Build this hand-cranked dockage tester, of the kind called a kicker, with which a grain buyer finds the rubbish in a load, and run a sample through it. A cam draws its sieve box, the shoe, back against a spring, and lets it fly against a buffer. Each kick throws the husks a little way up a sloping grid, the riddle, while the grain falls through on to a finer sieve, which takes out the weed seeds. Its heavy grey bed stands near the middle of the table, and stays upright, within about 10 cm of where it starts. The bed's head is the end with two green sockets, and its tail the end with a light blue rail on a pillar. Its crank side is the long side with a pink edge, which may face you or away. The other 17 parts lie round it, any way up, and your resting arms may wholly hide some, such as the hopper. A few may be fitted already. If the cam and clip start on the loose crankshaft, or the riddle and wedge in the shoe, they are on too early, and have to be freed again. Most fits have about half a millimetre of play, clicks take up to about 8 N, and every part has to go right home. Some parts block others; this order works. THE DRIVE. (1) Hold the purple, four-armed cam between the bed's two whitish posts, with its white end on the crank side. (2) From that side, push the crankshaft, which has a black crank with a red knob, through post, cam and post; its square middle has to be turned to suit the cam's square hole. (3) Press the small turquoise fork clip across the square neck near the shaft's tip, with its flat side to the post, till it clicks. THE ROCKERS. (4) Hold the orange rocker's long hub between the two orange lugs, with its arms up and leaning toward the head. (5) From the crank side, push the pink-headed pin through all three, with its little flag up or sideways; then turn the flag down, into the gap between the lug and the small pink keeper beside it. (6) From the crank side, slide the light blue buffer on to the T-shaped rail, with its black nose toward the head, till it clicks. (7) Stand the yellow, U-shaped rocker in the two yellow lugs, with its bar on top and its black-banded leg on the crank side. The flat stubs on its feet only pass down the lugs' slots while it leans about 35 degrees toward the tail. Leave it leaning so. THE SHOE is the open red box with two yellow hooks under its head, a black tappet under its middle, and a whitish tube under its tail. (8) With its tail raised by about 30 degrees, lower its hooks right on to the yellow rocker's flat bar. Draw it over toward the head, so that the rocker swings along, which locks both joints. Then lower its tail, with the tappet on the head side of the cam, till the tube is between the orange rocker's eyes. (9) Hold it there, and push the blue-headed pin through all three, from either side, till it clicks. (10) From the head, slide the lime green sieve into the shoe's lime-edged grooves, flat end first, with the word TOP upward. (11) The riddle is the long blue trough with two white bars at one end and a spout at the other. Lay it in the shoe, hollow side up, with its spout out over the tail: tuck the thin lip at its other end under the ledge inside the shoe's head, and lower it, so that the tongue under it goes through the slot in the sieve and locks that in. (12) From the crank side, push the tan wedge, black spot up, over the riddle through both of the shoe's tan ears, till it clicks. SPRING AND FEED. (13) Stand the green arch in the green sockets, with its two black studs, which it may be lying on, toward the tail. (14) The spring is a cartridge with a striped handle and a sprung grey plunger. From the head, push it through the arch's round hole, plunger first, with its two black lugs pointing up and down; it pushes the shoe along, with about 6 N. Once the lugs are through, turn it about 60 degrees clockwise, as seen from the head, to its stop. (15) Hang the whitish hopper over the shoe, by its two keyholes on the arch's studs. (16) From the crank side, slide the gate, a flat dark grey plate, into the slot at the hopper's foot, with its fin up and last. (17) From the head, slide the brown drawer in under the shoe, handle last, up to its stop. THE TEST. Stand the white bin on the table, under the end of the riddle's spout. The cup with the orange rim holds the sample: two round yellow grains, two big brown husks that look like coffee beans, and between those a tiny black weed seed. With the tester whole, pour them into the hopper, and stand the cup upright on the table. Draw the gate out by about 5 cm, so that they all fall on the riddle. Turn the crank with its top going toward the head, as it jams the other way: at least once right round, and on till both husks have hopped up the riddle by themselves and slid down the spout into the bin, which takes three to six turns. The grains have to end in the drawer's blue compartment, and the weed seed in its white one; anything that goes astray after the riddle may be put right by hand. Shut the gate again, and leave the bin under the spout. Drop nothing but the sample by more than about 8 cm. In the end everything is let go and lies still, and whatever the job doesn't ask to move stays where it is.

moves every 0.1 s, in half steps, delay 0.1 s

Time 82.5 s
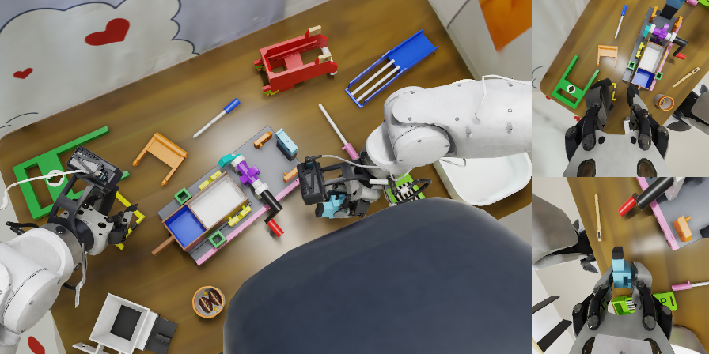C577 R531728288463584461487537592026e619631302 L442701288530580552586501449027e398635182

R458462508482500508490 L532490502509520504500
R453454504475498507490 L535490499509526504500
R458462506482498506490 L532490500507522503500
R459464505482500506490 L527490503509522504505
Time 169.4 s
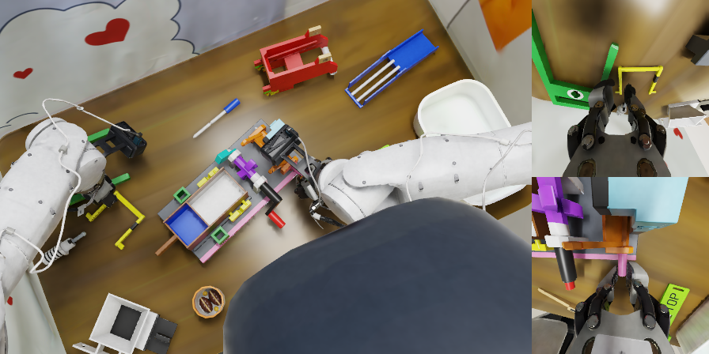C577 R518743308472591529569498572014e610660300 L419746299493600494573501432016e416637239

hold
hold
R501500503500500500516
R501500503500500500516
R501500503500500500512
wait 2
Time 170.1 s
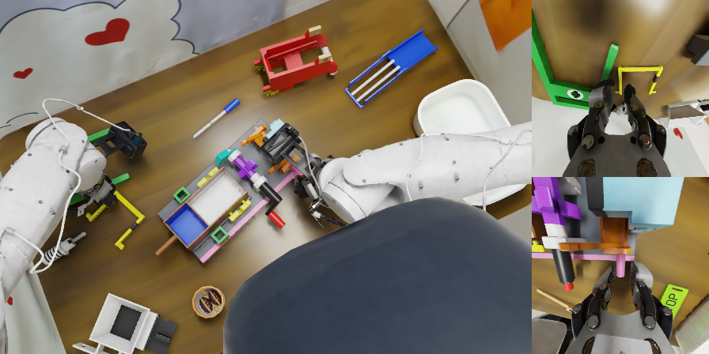C577 R518744309472591529569498572028e610660300 L419746299493600494573501432016e416637239

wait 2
R499500497489504511500
R499500497477510523500
R506502502474510526500
R507504503474504526500
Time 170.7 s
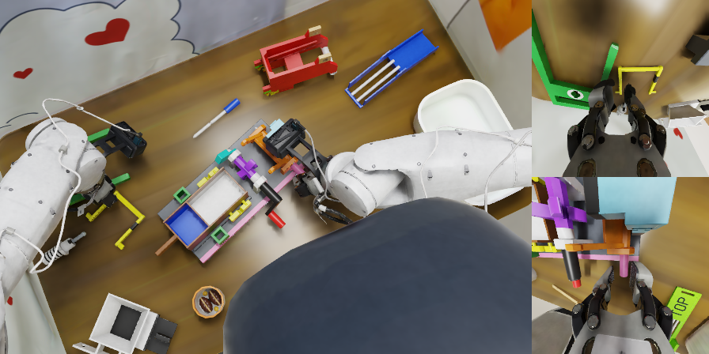C577 R517743308462590520570514570028e615660297 L419746299493600494573501432016e416637239

R507504505474502526500
R508504506474504526500
R508504506474504526500
R508506506475502524500
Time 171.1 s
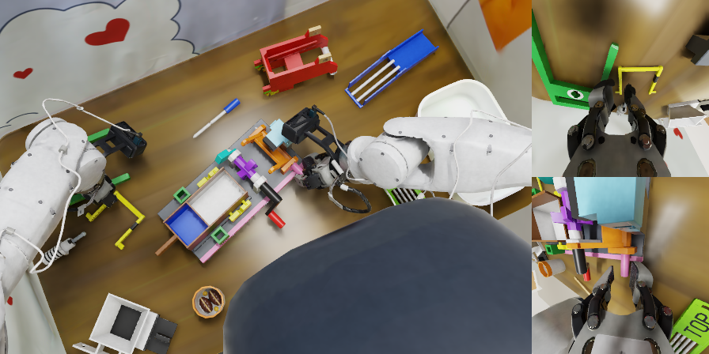C577 R517742307443582503564542564028e623659292 L419746299493600494573501432016e416637239

R506506507486502512500
R506506507
R500500500497500501472
R501500498497500501472
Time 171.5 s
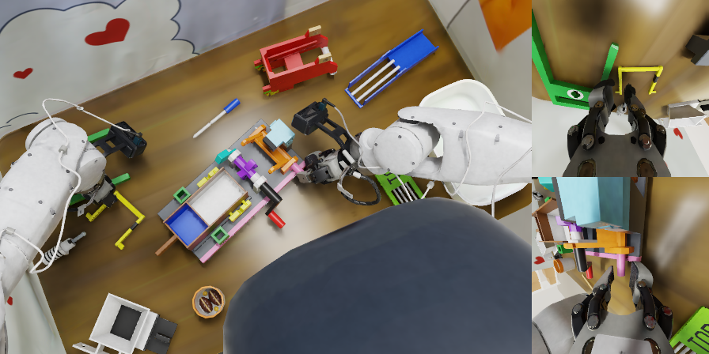C577 R517743308437578496561552559022e625658290 L419746299493600494573501432016e416637239

R500502500500500500485e502508494
R500502500500500500488e502508494
R500502500500502500488
R500502500500500500488
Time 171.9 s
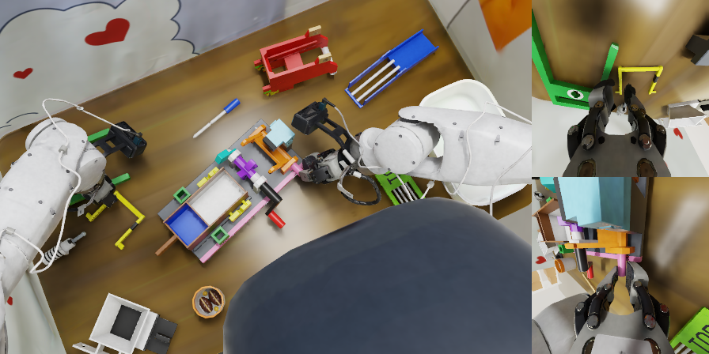C577 R517743308437577496561553559013e625659290 L419746299493600494573501432016e416637239

R502502501512500488490
R501502503523500475490
R499502502527500472490
R499502502527500472490
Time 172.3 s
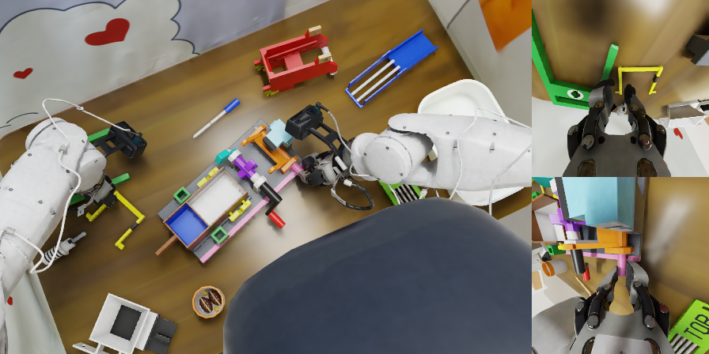C577 R517743308444583503565542563013e624659291 L419746299493600494573501432016e416637239

R501502503527500472490
R501502503526500474490
R502502501526500474490
R502502501527500472490
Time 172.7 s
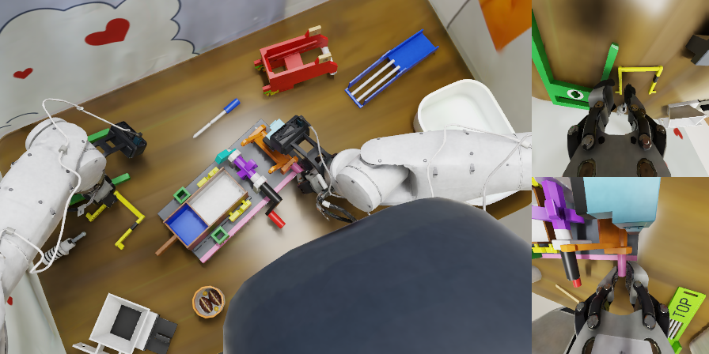C577 R518743308462590520571515568013e617661295 L419746299493600494573501432016e416637239

R502502501516500483490
Re494512498
Re504512491
hold
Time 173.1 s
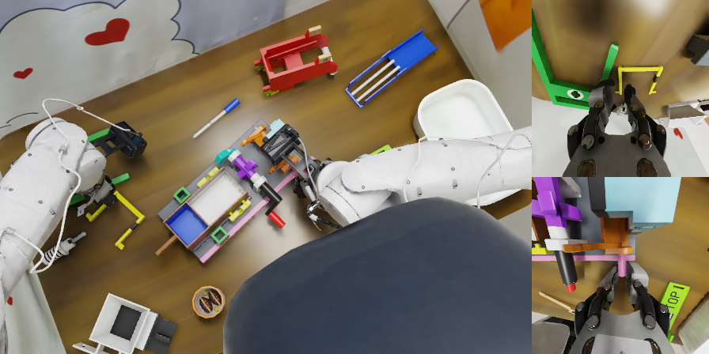C577 R518743309473591532572497570013e610663299 L419746299493600494573501432016e416637239

hold
hold
hold
hold
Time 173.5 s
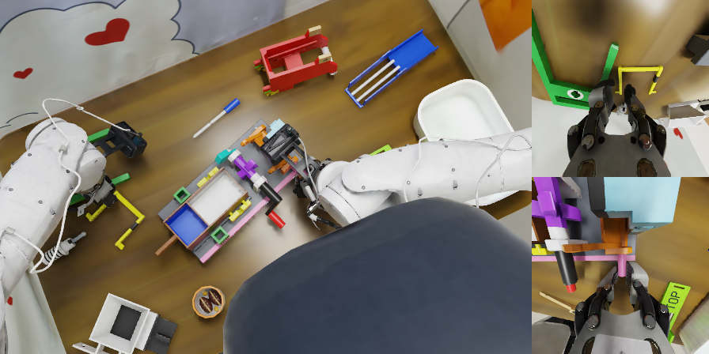C577 R518743309473591532572497569013e610663298 L419746299493600494573501432016e416637239

hold
L500516500498498499500
L501528498
L502532496
L499518497
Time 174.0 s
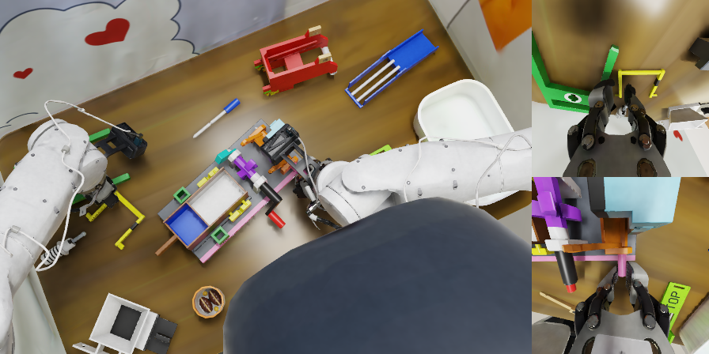C577 R518743309473591532572497569013e610663298 L419749299494600494574500433016e418639240

L498514499
L500516500
L499518497
L497516497
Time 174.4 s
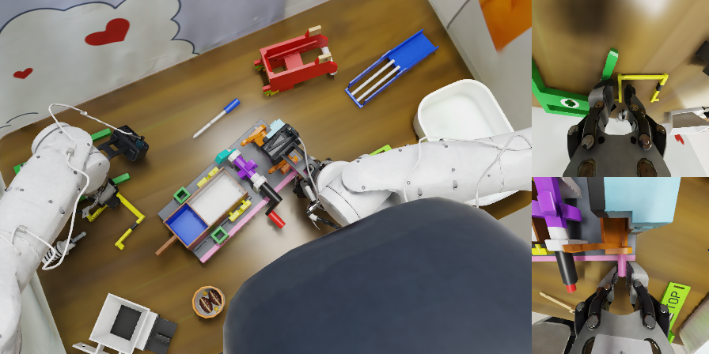C577 R518743309473591532572497569013e610663298 L419752299494600494574500433016e419641240

L498516499
L499516497
L501514498
L502512494497500501486
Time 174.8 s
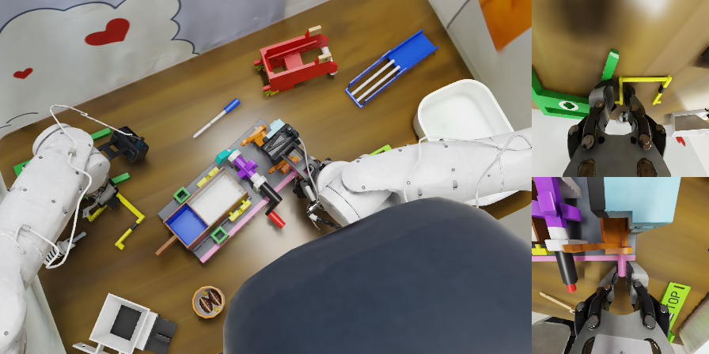C577 R518743309473591532572497569013e610663298 L418753299494600494574500433014e419643241

L502512494497500501486
L500500500500500500504
L500500500500500500507
L498498499500500500506
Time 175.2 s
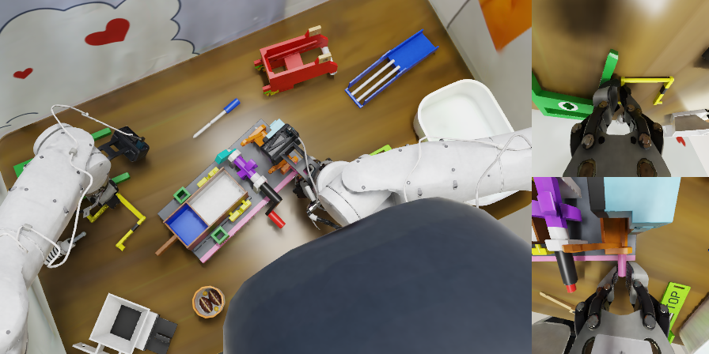C577 R518743309473591532572497569013e610663298 L418754299494600493574500433001e420643241

hold
hold
hold
L503498499500500500515
L506496496500502500515
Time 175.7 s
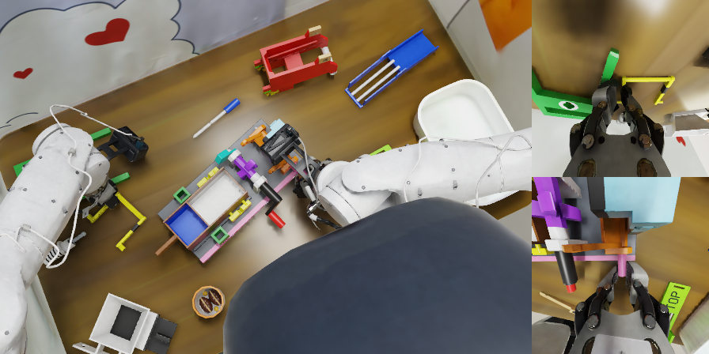C577 R518743309473591532572497569013e610663298 L418753299494600493574500433004e419643241

L507498494498502499509
L506500492
L502504494
L502508496
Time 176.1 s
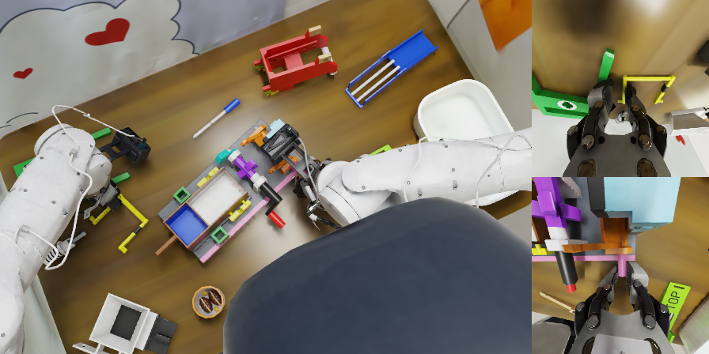C577 R518743309473591532572497569013e610663298 L419753298494600493573500432018e419642240

L499514497
L500520496
L500518496
L501518492
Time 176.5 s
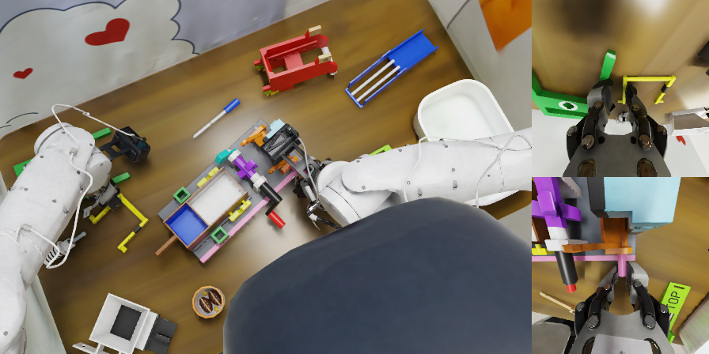C577 R518743309473591532572497569013e610663298 L419753299494600493573500432020e419642241

L500500500
hold
L501500498
L501498498
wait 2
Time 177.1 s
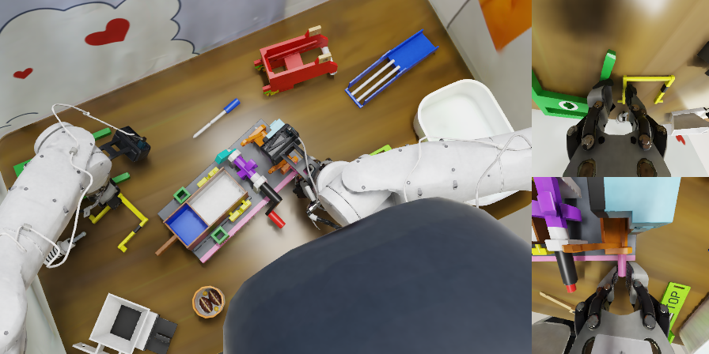C577 R518743309473591532572497569013e610663298 L419753299494600493573500432019e419642241

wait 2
L498494499
L498488499
L503492497
L509496493502502501500
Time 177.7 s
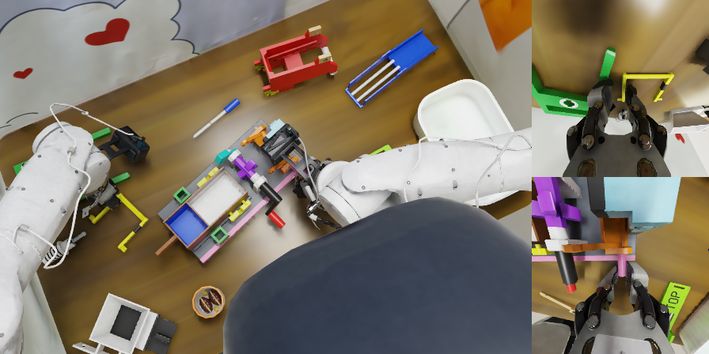C577 R518743309473591532572497569013e610663298 L419752298494600493574500432019e419641240

L513500490
L507500494
L503502499
L499504502
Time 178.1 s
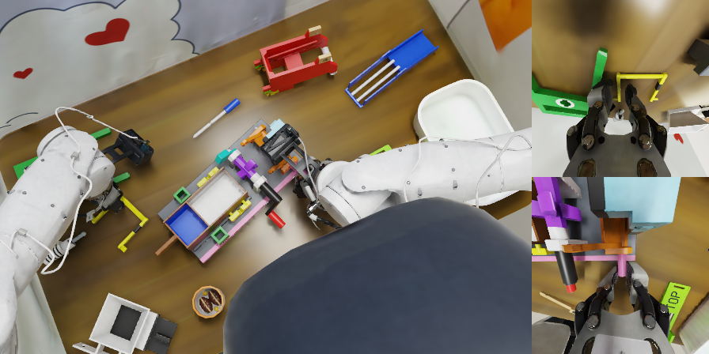C577 R518743309473591532572497569013e610663298 L421751297494600493573500432019e418640239

hold
hold
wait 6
L500504500
L498508499
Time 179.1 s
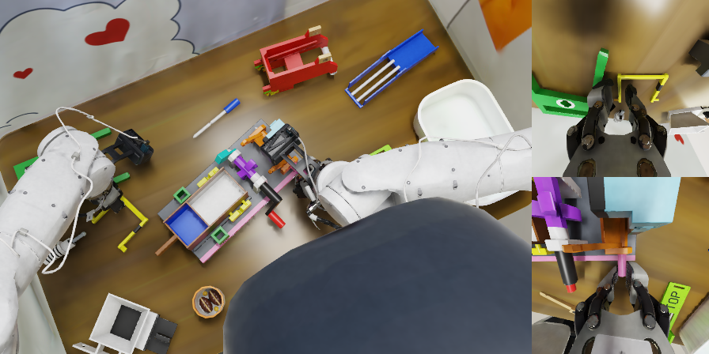C577 R518743309473591532572497569013e610663298 L421752297494600494573500432019e418641240

L499512497
L499512497
L501512498
L500512500
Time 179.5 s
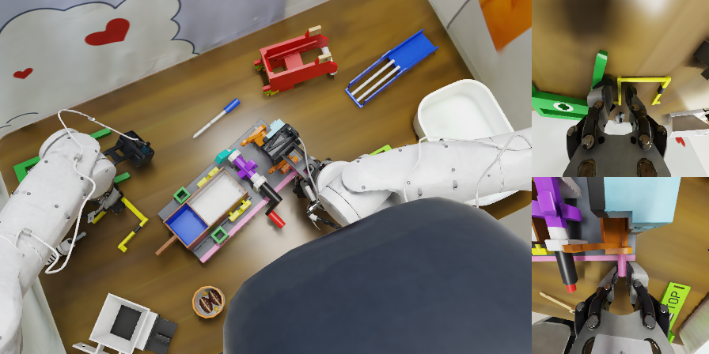C577 R518743309473591532572497569013e610663298 L421754297494600494573500432019e418642240

L500506500
hold
hold
hold
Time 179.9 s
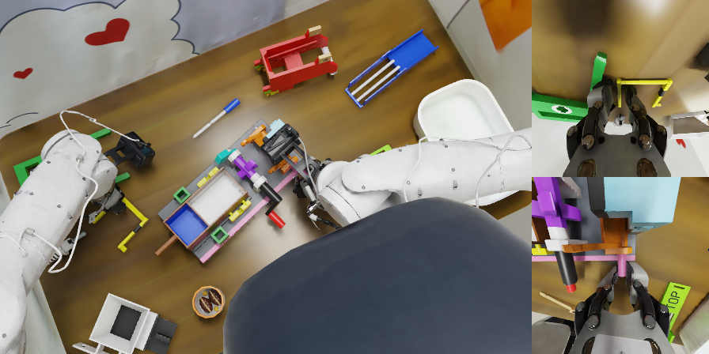C577 R518743309473591532572497569013e610663298 L421755297494600494573500432019e419643240

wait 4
L500500500500502500481
L500500500500502500481
L500500500500500500492
L500500500501500498495
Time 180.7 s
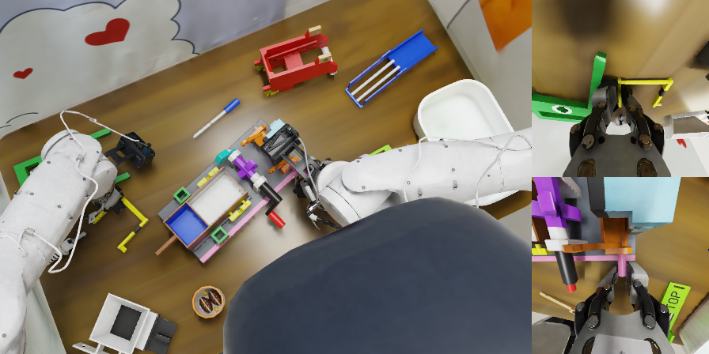C577 R518743309473591532572497569013e610663298 L421755297494600493573500431006e419643240

L500500500501500498495
L500500500500500500495
hold
hold
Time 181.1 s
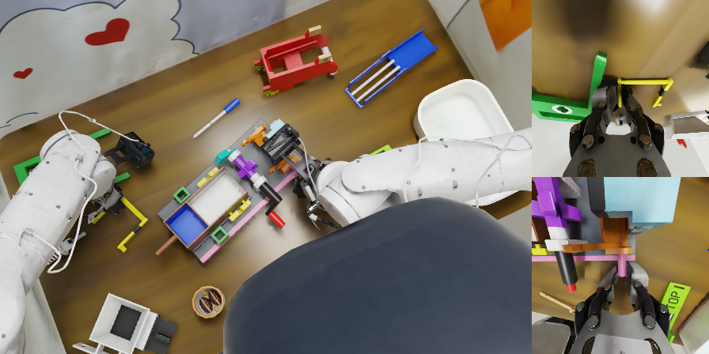C577 R518743309473591532572497569013e610663298 L420755297494600494573500431006e419642240

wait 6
R502502501500500500521 L502480501
R501502503500500500521 L506460502501500498495
R502500501500500500517 L512440507507500494495
R498496499 L521430511510500491495
R498496499 L522442509510500491495
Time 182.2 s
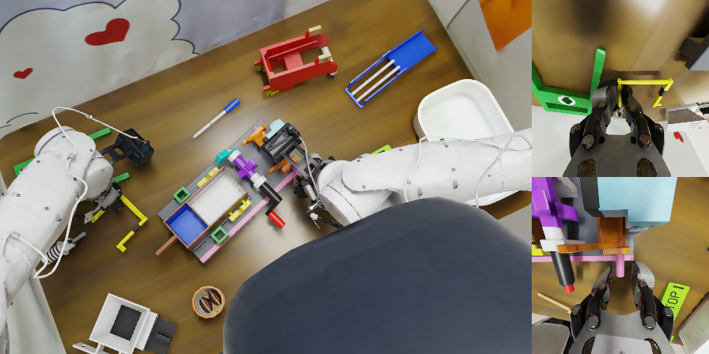C577 R518744309473591532572497569033e610663298 L422749297495600495572500431006e416638238

R499488497 L526444511510500491495
R502480496e508506492 L533440509512500488495
R500476500e508506492 L535436515514500486495e473480465
R501458503502496501500 L543428516517500485495e472484458
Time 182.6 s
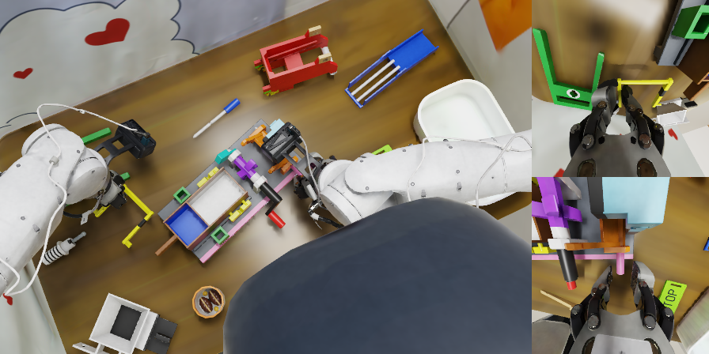C577 R519741309473591532572497569033e611663298 L429736298503600503572499431006e410631232

R503434508502492501500 L553418518520502482495
R501422524505486504500 L553434518520502482495
R500426532505484504500e530472495 L550456516518500482495
R501434533505486504500e525480491 L545472512515500485495
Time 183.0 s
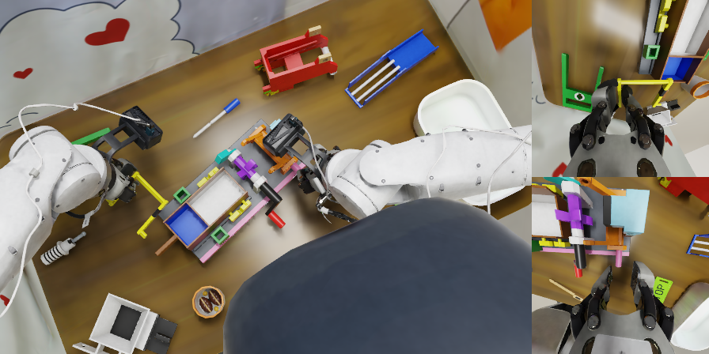C577 R519729311470591530566497575033e615658298 L439723301515598515571500430006e405628225

R500436532504484506500 L545482512515500485495
R501436533503482503500 L549492512518502484495
R498430540505484504500 L549498512518502484495
R499432545507480505500 L556498512518500482495
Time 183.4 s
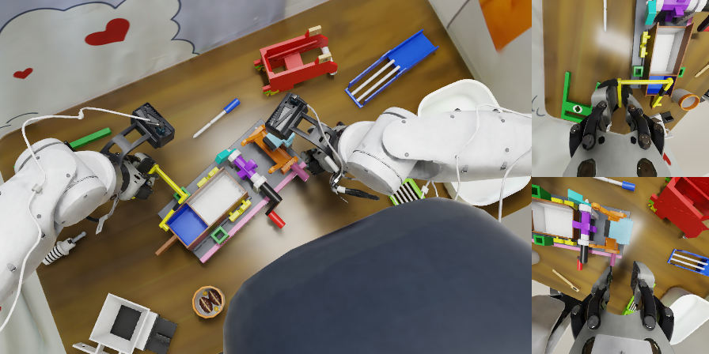C577 R519717316464589527556497583033e620653297 L449720304526593527571500429006e404629221

R501436550507478505500 L559496514520500478495e495534481
R503452540505484504500 L546498508516502483495e496530483
R503468545507480505500 L550500510516500483495
R502478553506472507500 L565496516522500479495
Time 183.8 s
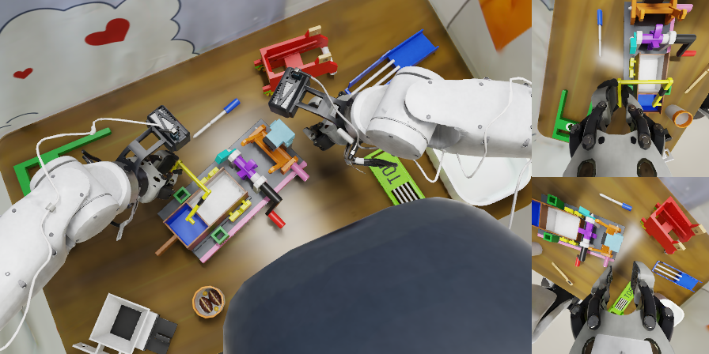C577 R519706324457587523541496591033e623648296 L460720307538584538570500429006e403634219

R504486543505486504500 L546498508515502485495
R503492545505484504495 L544500508513502484495
R499496549506468507495 L558496518522500479495
R505496567506470507500 L556500510518500482495
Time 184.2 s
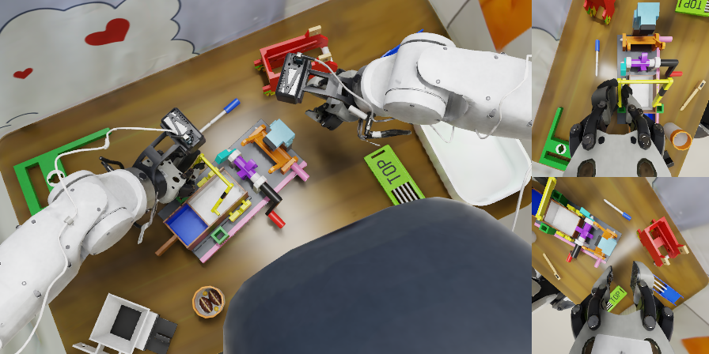C577 R519704331451585518526494596032e624647296 L469719310547575547570501428006e403638218

R505498567506470507500e485512509 L546500504512502486495
R500496567508468508500e478516512 L524498506508502492495e504524495
R500500563506468507500 L507500503e502516494
R501504561504470506500 L498498504
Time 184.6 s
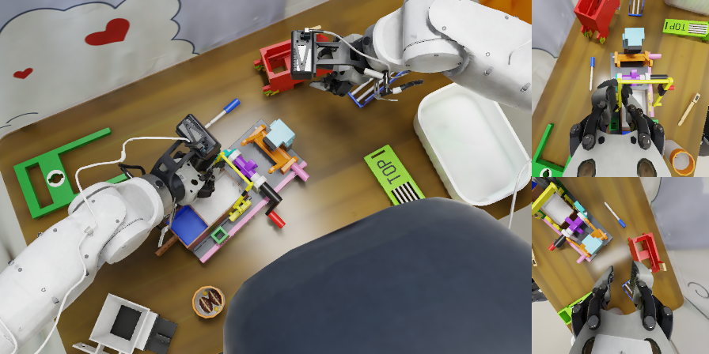C577 R520704345443582507498490599029e621648298 L479719311555564553569501427006e404643218

R500506563506472507500 L496498505
R500530552504476506500 L496498505
R500552541502482505500 L496498505
R500540520501490503500
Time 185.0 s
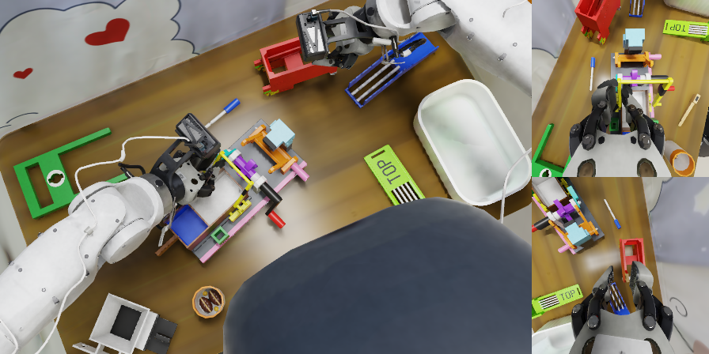C577 R520706355439579499479486597029e615651301 L479719311555564553569501428006e404644218

R498540510499496502500
R494542508501494503500e482504508
R500550504e484498508
R502538505501496498500
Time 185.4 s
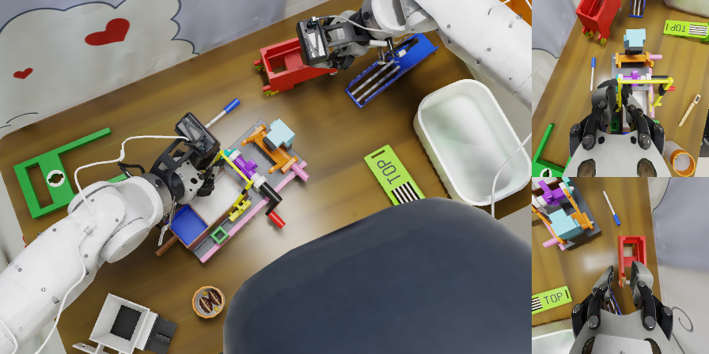C577 R520717359437578495473485595029e610654303 L478719312555564554569501428006e404644218

R500526506
R497522503
R499522502498498499500e490488509
R498518499e492484510
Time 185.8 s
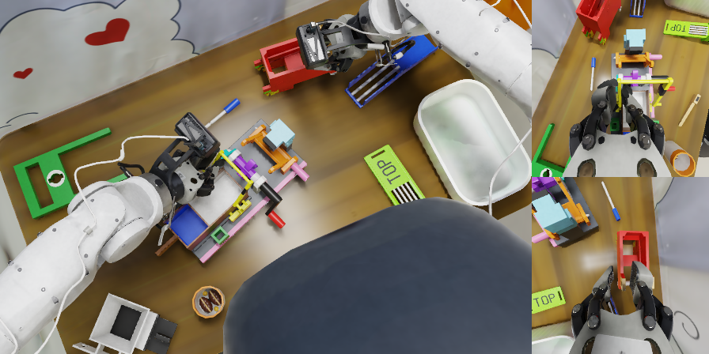C577 R520723360438578494472484595029e608654304 L478719312555564554569501428006e404644218

R502512505503498499500
R498512504
R499514502499498502500
R498516499e490486509
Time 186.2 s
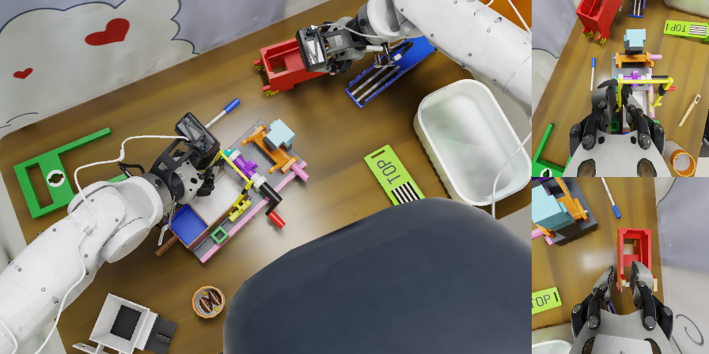C577 R521726361438578494471484594029e606653305 L478719312555564554569501428006e404644218

R500510500e492484508
hold
R497496501
hold
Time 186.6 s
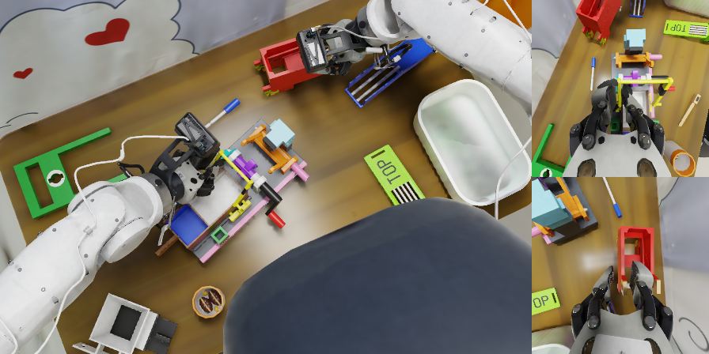C577 R521727361437578493471484594029e605652306 L478719312555564554569501428006e404644218

hold
L500506500
L500512500499500502495
L501512498
L502512496
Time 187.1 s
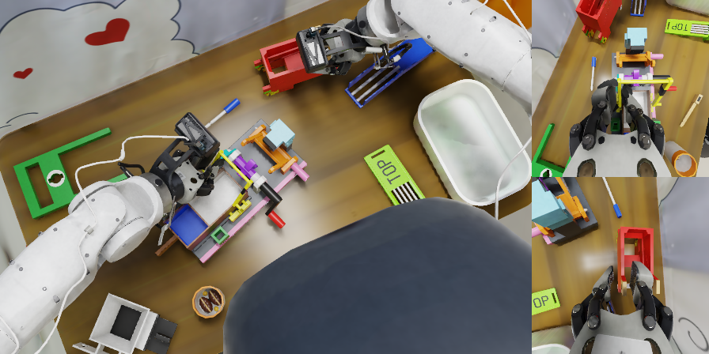C577 R521727361437578493470484594029e605652306 L478720312555564554569501428006e405644218

L501514498
L503514499
L501516498
L499518497
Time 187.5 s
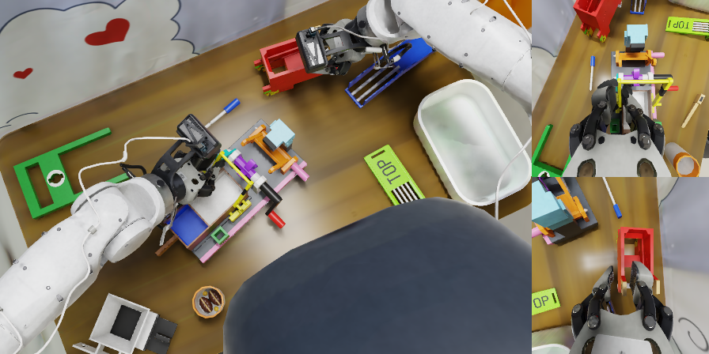C577 R520727361437578493470484594029e605652306 L478722312555564554569501428006e405645218

L501514498
L501514498
L501514498
L501514498
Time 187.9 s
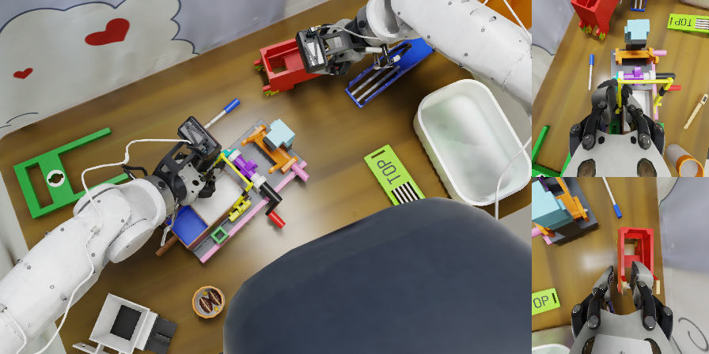C577 R520727361437578493470484594029e605652306 L478724312555564554569501428006e406646219

L501514498
L501516498
L501514498
L501508498
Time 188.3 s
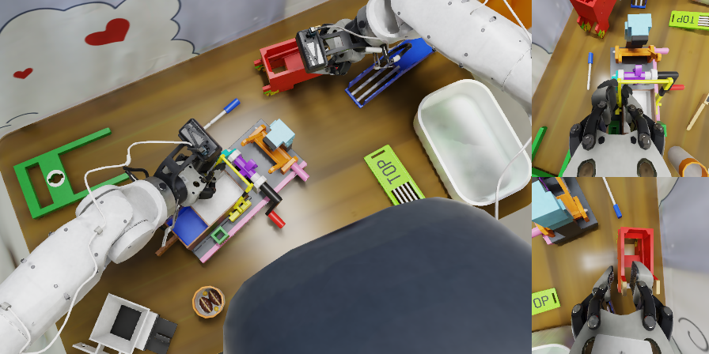C577 R520727361437578493470484594029e605652306 L478727312555564554569501428006e406647219

hold
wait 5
L500504500
L500508500
L501510498
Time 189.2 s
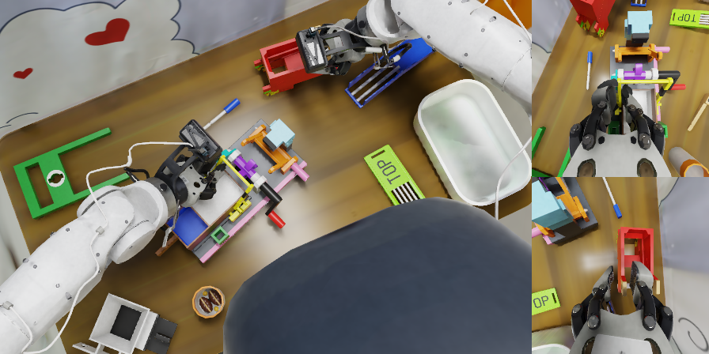C577 R520727361437578493470484594029e605652306 L478728312554564554569501428006e406648219

L501512498
L500512500
L500512500
L499510497503500497495
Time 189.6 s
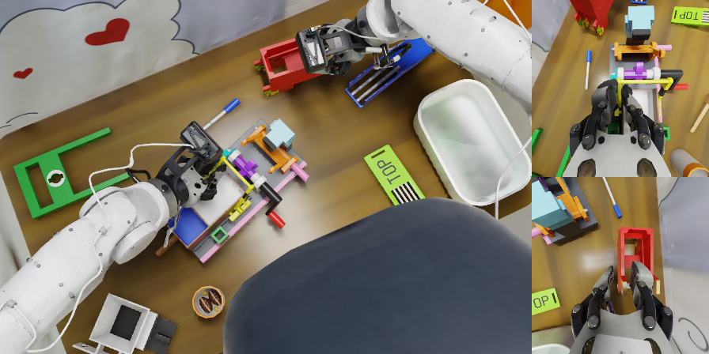C577 R520727361437578493470484594029e605652306 L478730312555564554569502428006e407649220

L497506497504500495495
L497502497504500495495
L497500497504500495495
L495502496505500493495
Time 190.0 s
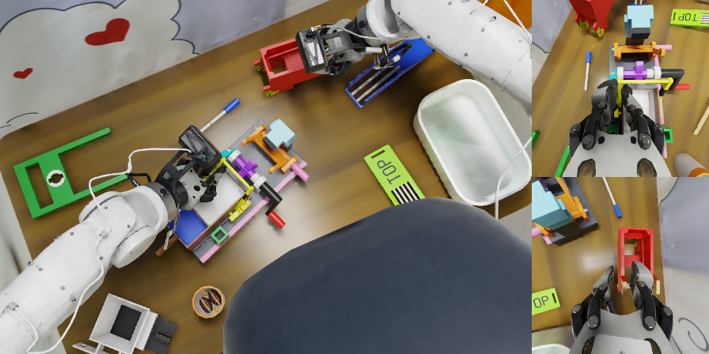C577 R520727361437578493470484594029e605652306 L478731312556561555569502428006e407650219

L495502496506500492495
L495502496506498492495
L495502496508498492495
L496500494508500492495
